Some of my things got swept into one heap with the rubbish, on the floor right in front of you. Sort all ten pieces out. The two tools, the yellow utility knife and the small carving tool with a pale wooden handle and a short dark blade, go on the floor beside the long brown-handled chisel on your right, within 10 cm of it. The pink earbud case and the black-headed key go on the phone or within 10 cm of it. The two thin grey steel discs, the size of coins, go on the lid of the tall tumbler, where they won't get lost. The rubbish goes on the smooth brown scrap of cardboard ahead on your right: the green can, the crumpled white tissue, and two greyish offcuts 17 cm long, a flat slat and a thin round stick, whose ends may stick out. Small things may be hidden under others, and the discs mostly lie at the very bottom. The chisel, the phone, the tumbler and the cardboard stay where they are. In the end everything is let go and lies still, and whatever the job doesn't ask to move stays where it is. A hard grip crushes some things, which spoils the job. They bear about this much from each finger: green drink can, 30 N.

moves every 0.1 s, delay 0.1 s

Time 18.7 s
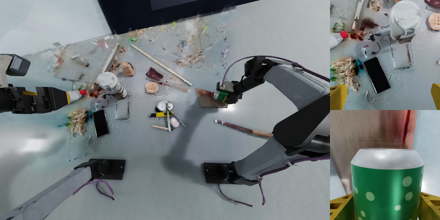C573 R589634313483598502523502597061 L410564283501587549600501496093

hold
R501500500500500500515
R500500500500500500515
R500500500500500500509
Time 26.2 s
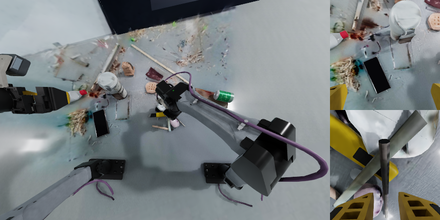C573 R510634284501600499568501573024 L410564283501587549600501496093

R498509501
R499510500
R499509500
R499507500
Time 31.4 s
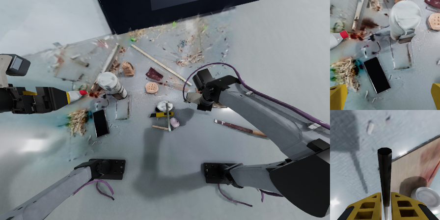C573 R555628298523596516524479595006 L410564283501587549600501496093

R516507520508489497500
R514506520508492497500
R511503517507494498500
R510505513505496499500
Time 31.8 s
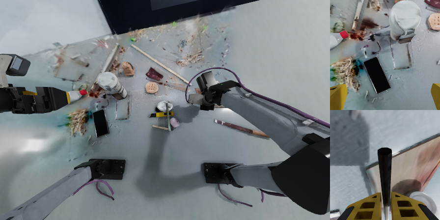C573 R559633302525594522514474595006 L410564283501587549600501496093

R509507510503497499500
R509509508
R508509507
R508509506
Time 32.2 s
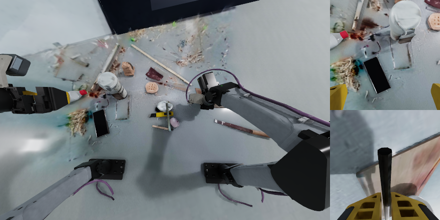C573 R560635304525594525512471595006 L410564283501587549600501496093

R508508506
R508508506
R508507505
R507504504
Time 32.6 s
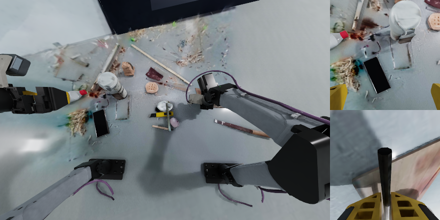C573 R561638305525594525512471595006 L410564283501587549600501496093

R506502502
R506500502
R506500502
R506500501
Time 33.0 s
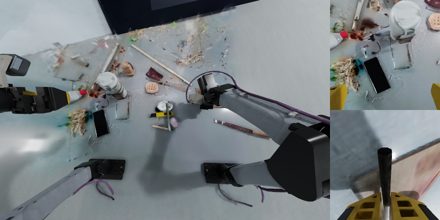C573 R561638306525593526512471595006 L410564283501587549600501496093

R506500501
R506500501
R506500501
R506500502
R505500501
R503499501
R502499501
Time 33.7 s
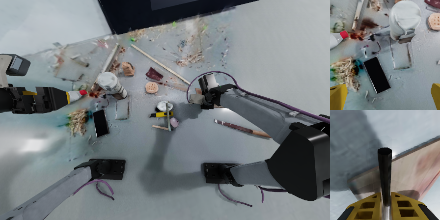C573 R562639306525593525512471595006 L410564283501587549600501496093

R502499501
R501499501
R501498501
R501498501
R502499501
R501499501
R501499501
R502498501
R502499501
R502499501
R502499501
R502498501
R502499501
R501498501500500500514
R501499501500500500508
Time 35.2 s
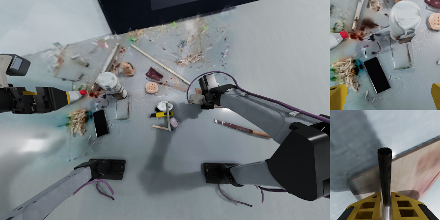C573 R562639306525593526511471595008 L410564283501587549600501496093

hold
hold
hold
hold
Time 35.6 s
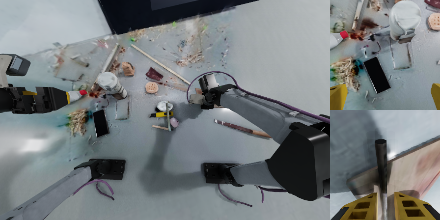C573 R562639306525593525511471595014 L410564283501587549600501496093

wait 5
R495483496
R491467491
R481450485501504502500
R472435481503508504500
R465440480504515508513
R466455477502521510513
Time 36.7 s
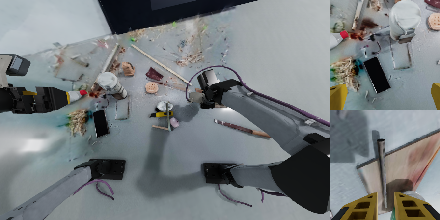C573 R557629304524594525514471595017 L410564283501587549600501496093

R469473474499526511507
R468483473497528512500
R463487475497528513500
R461491476497529514500
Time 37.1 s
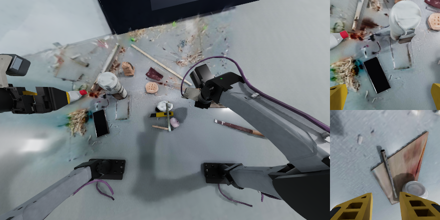C573 R548620300522595524535470589026 L410564283501587549600501496093

R460497476496529513500
R461501476495530513500
R460501477494530512500
R460500478494530512500
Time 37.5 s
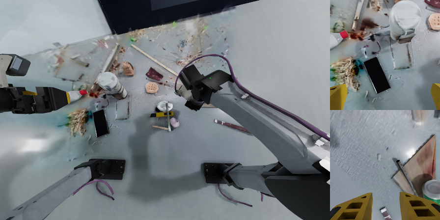C573 R537619296517597519558475577026 L410564283501587549600501496093

R460499478494530511500
R460499477494531511500
R460499476493531510500
R461499476493531510500
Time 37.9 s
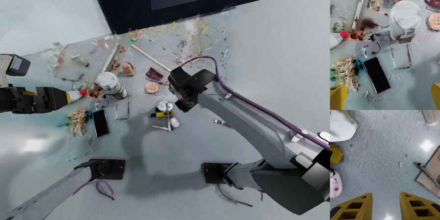C573 R526619293512598514578482559027 L410564283501587549600501496093

R461500476492531509500
R462501476492531509500
R462503476491530508500
R464504476491528507500
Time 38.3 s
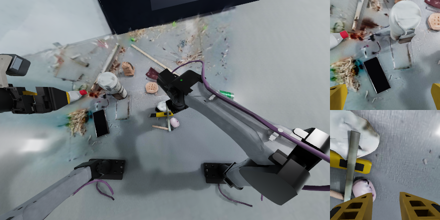C573 R514620290506599509593491537027 L410564283501587549600501496093

R472504479492523505500
R481508482493517504500
R487510485494512502500
R490512487495508502500
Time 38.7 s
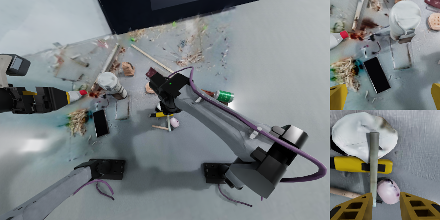C573 R507622286503600504598497519027 L410564283501587549600501496093

R490515488495506502500
R489515488496504502500
R490515488496504502500
R490515488496503501500
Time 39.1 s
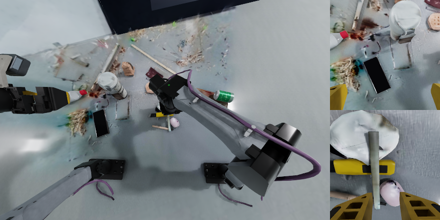C573 R506624286503600503599497513027 L410564283501587549600501496093

R490515489496503501500
R490514489496503501500
R492511489496502501500
R493508489496502501500
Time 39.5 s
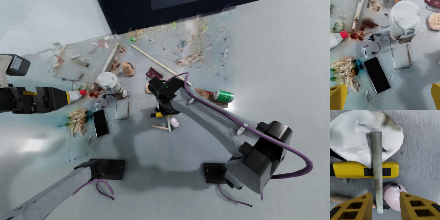C573 R505627286503600502599497512027 L410564283501587549600501496093

R494507489496502501500
R494506489496502501500
R494506489497501501500
R494506489496501501500
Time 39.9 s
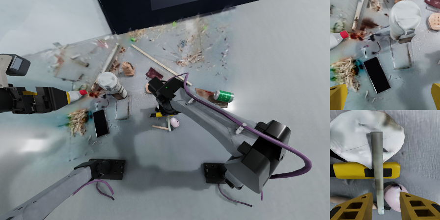C573 R505627286502600502599497511027 L410564283501587549600501496093

R494507489496501501500
R495506489496501501500
R495506489496501501500
R495506489497501501500
R495506489497501501500
R495505489496501501500
R494504489497501501500
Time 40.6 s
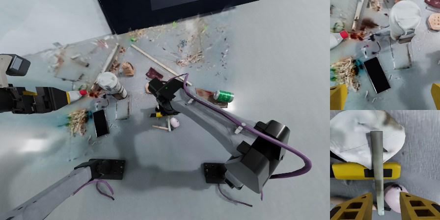C573 R505628286502600502599498511027 L410564283501587549600501496093

R494504489497501501500
R494504490497501501500
R494503489497501501500
R494504489497501501500
R494504489496501501500
R494504489496501501500
R495504489497501501500
R495504490497501501500
R495504489497501501500
R495503489497501501500
R495503489496501501500
R495503489496501501500
R494510490497501501500
R493516491497501501500
R493519491497501501500
R493519491496501501500
R493517491496501501500
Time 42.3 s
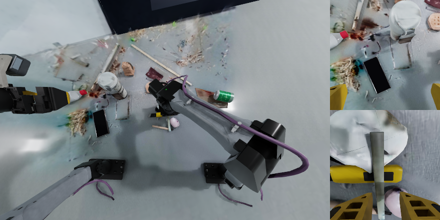C573 R505631286502600502599498511027 L410564283501587549600501496093

R493515491497501501500
R494515491497501501500
R495516490497501501500
R495516490497501501500
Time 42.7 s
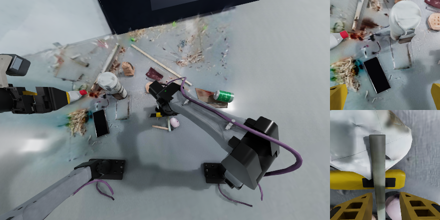C573 R504634286502600502599498511027 L410564283501587549600501496093

R495513490497501501500
R494510490497501501500
R494508490496501501500
R495507489496501501500
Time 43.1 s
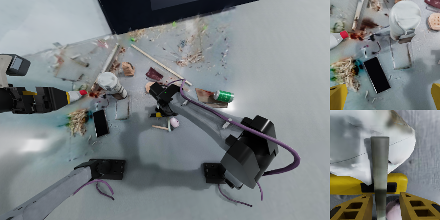C573 R504636286502600502599498511027 L410564283501587549600501496093

R495507489496501501500
R495506489496501501500
R495506489496501501500
R495506489496501500500
R495506489496501500500
R496505489497501500500
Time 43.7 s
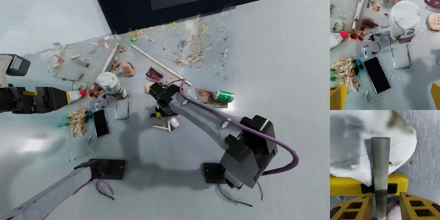C573 R504636286502600502599498511027 L410564283501587549600501496093

R495504490497501501500
R495504490497501501500
R495504489497501501500
R495504489497501501500
R495504489496501501500
R495504489496501501500
R495504489496501501500
R495504489497501501500
R496504489497501501500
R496503490497501500500
R497503491
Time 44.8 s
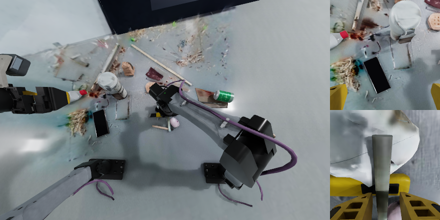C573 R504637285502600501599498511027 L410564283501587549600501496093

R497502492
R497502492
R497502492
R497502492
R497502493
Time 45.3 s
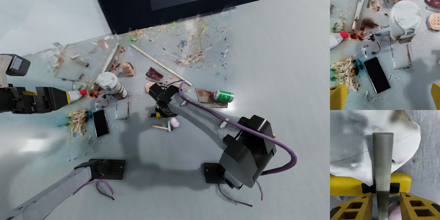C573 R504637285502600501599498510027 L410564283501587549600501496093

R499502495
R501502497
R502502498
R502502498
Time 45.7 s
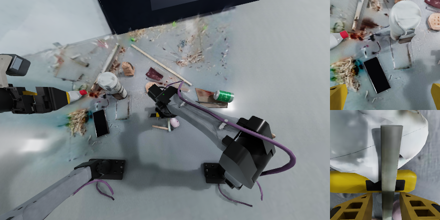C573 R502637284501600500599499510027 L410564283501587549600501496093

R502501498
R502501498
R502500498
R502500498
R502500499
R502500498
R502500499
R502500499
R502500499
R502500498
R502500499
R502500499
R502500499
R502500499
R502500499
R502500499
R502500499
R502500499
R502500499
hold
R501500499500500500495
R501500499500500500495
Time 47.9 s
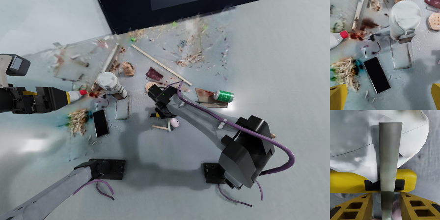C573 R503638284501600499599499510026 L410564283501587549600501496093

R501500500500500500490
R500500500500500500490
R500499500500500500491
R500499500500500500493
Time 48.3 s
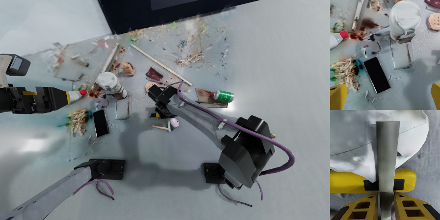C573 R503638283502600499599498510013 L410564283501587549600501496093

R500499500500500500494
R500499501500500501494
R500500501500500501495
R500500501500500500505
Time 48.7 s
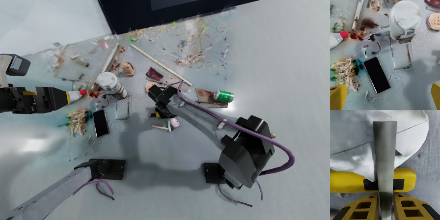C573 R503638283502600499599498510012 L410564283501587549600501496093

hold
hold
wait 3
R500486501
R499473501
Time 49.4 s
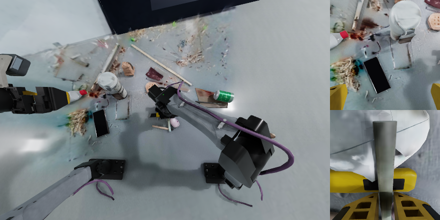C573 R503638283502600498599498510012 L410564283501587549600501496093

R503459503501497501500 L511505499
R507450505503494501500 L521511498499499500500
R512449503503492501500 L527514497
R519454505503488501500 L529514497499495500500
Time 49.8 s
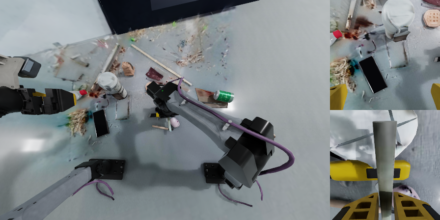C573 R503632283504600496599497512012 L415567282504589546600500492093

R524458509505485502500 L529513498499491499500
R526463511506483502500 L532515499498489499500
R520469509507486501500 L519511500499489500500
R521476507506484500500 L519512500499488500467
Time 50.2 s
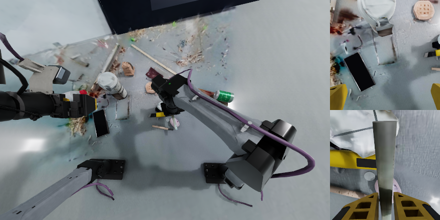C573 R509625285504600496597497523012 L428572280505591542600498492093

R525481506506483499500 L522515501498488500467
R530483508506481498500 L531520500496489500482
R525482509507485499500 L522517502496490500500
R523481512509484500500 L521520503496488500500
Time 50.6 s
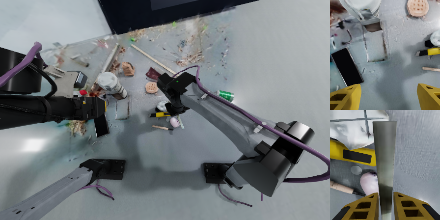C573 R515624285505600496593496536012 L438576279505592538600496496060

R524482512509483500500 L524521503495488500500
R527483514509481500500 L532524501494489501500
R520483516510485501500 L523519503496490501500
R519484517510484501500 L523519503496489501500
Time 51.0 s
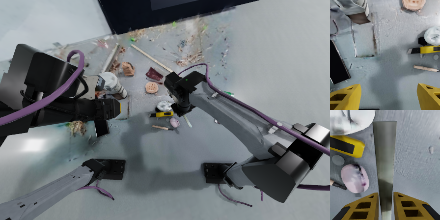C573 R523623285508600496587495548012 L448582278504595532600495502060

R519485516510483501500 L525519502496488501500
R524485516510481500500 L533523500495489501500
R519484516511485500500 L525519502496491501500
R519483517511484500500 L524516503498490501500
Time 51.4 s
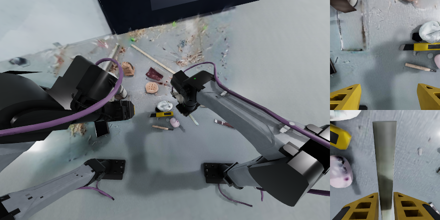C573 R529623286509600497580494560012 L458588276503597526600495508060

R520484517511483500500 L527515503498489501500
R525485518510481500500 L535518502496490501500
R520485517510485500500 L528513503498492501500
R519485517511484500500 L528512504498491500500
